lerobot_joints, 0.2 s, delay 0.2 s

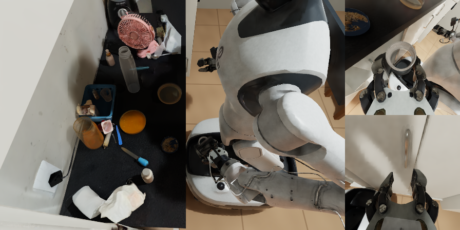R joints -132 -69 104 -65 -84 -23 -62, 126 -418 246, 98 14 -17, 14 -99 0, 49. L joints 152 -61 -96 -130 78 -36 5, 143 144 400, 51 -75 -42, -74 -63 24, 57. Camera 259 476 1216, 2 -49 -87, -100 -3 0
{"right_j1.pos": -131.7, "right_j2.pos": -69.0, "right_j3.pos": 104.2, "right_j4.pos": -65.4, "right_j5.pos": -84.1, "right_j6.pos": -22.8, "right_j7.pos": -62.2, "right_grip.pos": 40, "left_j1.pos": 151.8, "left_j2.pos": -60.9, "left_j3.pos": -96.0, "left_j4.pos": -129.7, "left_j5.pos": 77.6, "left_j6.pos": -36.2, "left_j7.pos": 4.9, "left_grip.pos": 47}

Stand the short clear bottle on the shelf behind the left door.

{"right_j1.pos": -131.7, "right_j2.pos": -69.0, "right_j3.pos": 104.2, "right_j4.pos": -65.4, "right_j5.pos": -84.1, "right_j6.pos": -22.8, "right_j7.pos": -62.2, "right_grip.pos": 42, "left_j1.pos": 145.2, "left_j2.pos": -65.7, "left_j3.pos": -93.0, "left_j4.pos": -110.5, "left_j5.pos": 86.2, "left_j6.pos": -27.2, "left_j7.pos": 17.2, "left_grip.pos": 32}
